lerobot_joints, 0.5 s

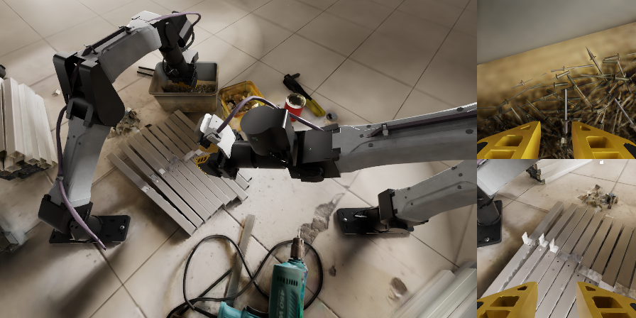R joints 75 94 56 14 0 0, 129 70 182, 24 89 -40, 97 -26 0, 26. L joints -26 149 144 -70 -2 -10, 506 165 60, 26 -7 -96, -27 -96 0, 21. Camera -82 -4 559, 47 -2 -88, -3 -100 1
{"right_j1.pos": 74.6, "right_j2.pos": 93.5, "right_j3.pos": 56.2, "right_j4.pos": 13.8, "right_j5.pos": 0.0, "right_j6.pos": -0.4, "right_grip.pos": 28, "left_j1.pos": -25.6, "left_j2.pos": 148.7, "left_j3.pos": 143.9, "left_j4.pos": -69.9, "left_j5.pos": -2.4, "left_j6.pos": -9.6, "left_grip.pos": 22}

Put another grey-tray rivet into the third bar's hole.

{"right_j1.pos": 74.6, "right_j2.pos": 93.5, "right_j3.pos": 56.2, "right_j4.pos": 13.8, "right_j5.pos": 0.0, "right_j6.pos": -0.4, "right_grip.pos": 29, "left_j1.pos": -26.1, "left_j2.pos": 149.2, "left_j3.pos": 143.5, "left_j4.pos": -68.7, "left_j5.pos": -2.5, "left_j6.pos": -10.4, "left_grip.pos": 23}
